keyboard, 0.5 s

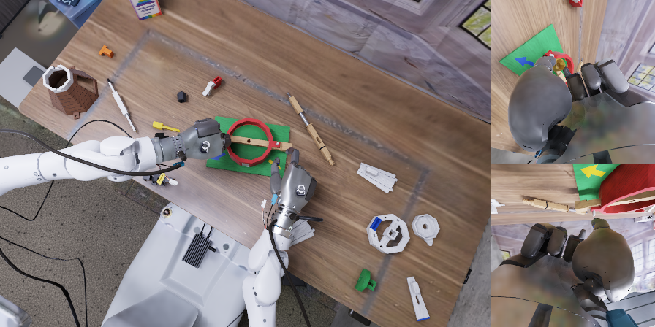R 105 852 218, -13 67 73, -78 39 -49, 23, tips -35 -150 236, -34 -182 238, -13 -152 139, 9 -147 136, 26 -157 126. L -87 836 271, 10 82 57, 94 -26 20, 22, tips -34 143 236, -34 174 236, -12 143 142, 9 141 144, 23 151 131. Camera 956, 0 97 23, 100 0 0

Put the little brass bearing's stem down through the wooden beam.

R> f1 x1 L> d52 r1 w4 i10 e10 j9 x22
